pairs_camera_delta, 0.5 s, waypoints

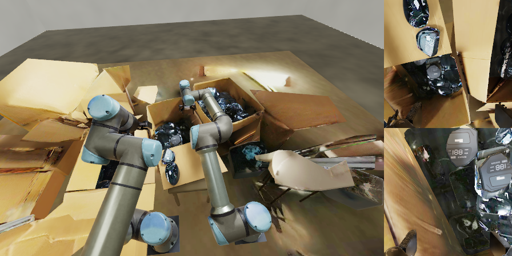R -34 -129 1328, 6 61 79, -99 10 0, 88. L -257 10 728, -1 22 98, -100 9 -3, 87. Camera 1306, -3 -66 -75

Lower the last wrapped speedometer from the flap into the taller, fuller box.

R: position x=+51 y=-55 z=-72 rotation rx=+0.5 ry=+0.3 rz=+0.4 | L: grip=+1
